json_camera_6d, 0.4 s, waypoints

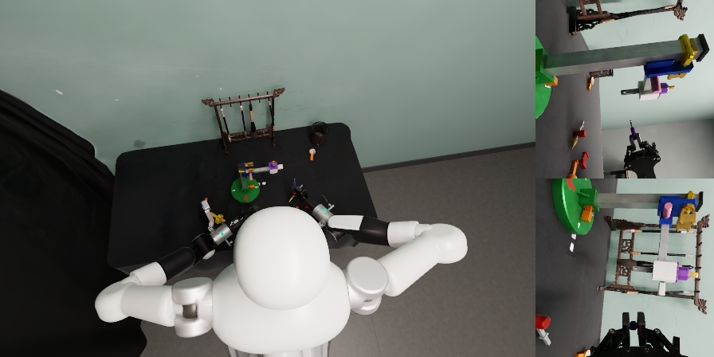R 114 44 1207, -63 -60 49, -13 -54 -83, 9. L -55 128 1187, 78 -57 27, 5 -37 -93, 18. Camera 1267, -2 -43 -90
{"right": {"position": [0.114, 0.044, 1.207], "rotation": [-0.764, 0.590, -0.262, -0.135, -0.542, -0.829], "gripper": 0.009}, "left": {"position": [-0.055, 0.128, 1.187], "rotation": [-0.624, -0.738, 0.255, 0.054, -0.367, -0.929], "gripper": 0.018}}

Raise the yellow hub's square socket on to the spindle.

{"right": {"position": [0.111, 0.043, 1.207], "rotation": [-0.763, 0.591, -0.263, -0.131, -0.540, -0.832], "gripper": 0.000}, "left": {"position": [-0.094, 0.132, 1.196], "rotation": [-0.369, -0.928, -0.054, 0.302, -0.065, -0.951], "gripper": 0.019}}
